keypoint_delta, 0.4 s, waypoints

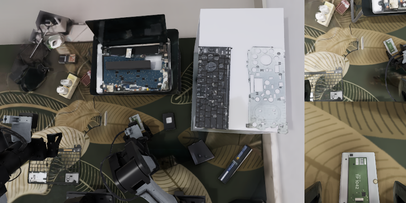R -208 1049 33, -31 64 71, 92 0 40, 79. L -420 646 -3, 1 90 43, 100 1 -3, 98. Camera 1091, -12 98 15, 99 12 0

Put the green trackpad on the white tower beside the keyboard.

R495533517506502500498501496 L500500500
